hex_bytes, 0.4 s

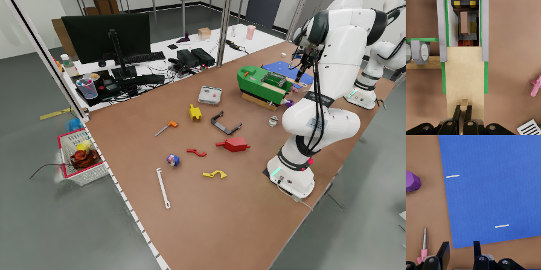R 845 587 1289, -10 97 22, 90 0 43, 32. L 686 581 1079, 0 100 -1, 59 1 81, 7. Camera 752, 5 74 67, 100 -7 0

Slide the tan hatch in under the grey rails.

800800800800800800A3B9547F97FA8008007FFFF7
